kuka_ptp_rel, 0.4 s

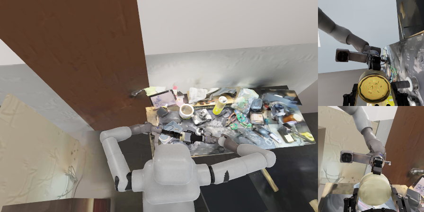R joints 66 78 -119 -101 43 -60 22, 292 -145 162, 21 98 0, 94 -20 26, 63. L joints -75 24 119 -77 48 -33 52, 299 -111 161, -34 -94 -2, 8 -1 -100, 63. Camera -94 43 1344, 49 -1 -87, -7 -100 -2

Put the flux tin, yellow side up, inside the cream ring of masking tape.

R: PTP_REL {A1 0.00, A2 0.00, A3 0.00, A4 0.00, A5 0.00, A6 0.07, A7 0.00}
R: GRIP(70.2)
L: GRIP(56.2)
